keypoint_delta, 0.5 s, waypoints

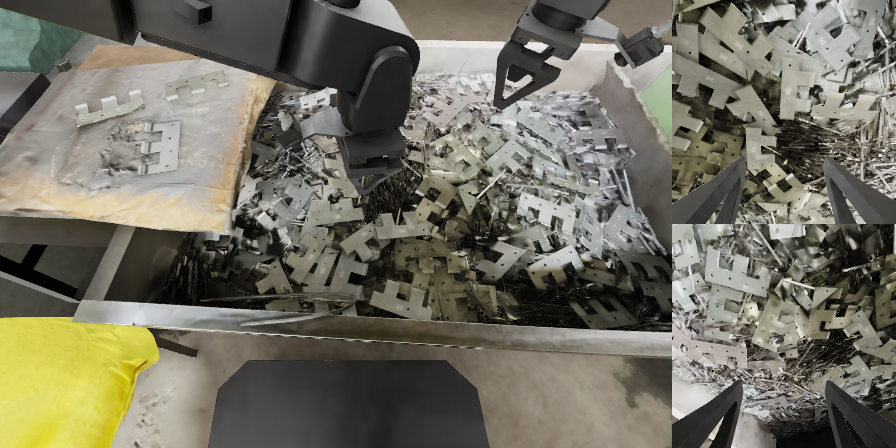R 236 257 369, -7 100 5, -52 1 -85, 65. L 29 323 278, -4 100 2, -23 -3 97, 61. Base. Camera 503, 0 86 51, 100 0 0

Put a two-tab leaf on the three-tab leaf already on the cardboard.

R500500500502500504498500496 L569561487487500497480496486 B500500499
